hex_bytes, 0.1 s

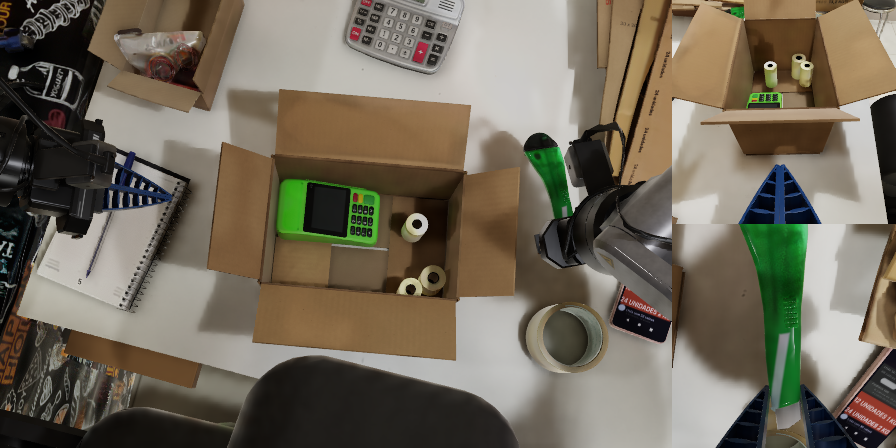R 290 1011 172, -2 99 12, 98 0 19, 22. L -196 902 209, 84 53 -7, -8 0 -100, 0. Camera 1122, 0 98 19, 100 0 0

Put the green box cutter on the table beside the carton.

7E9803930800800800FFF800800800800800800FFF
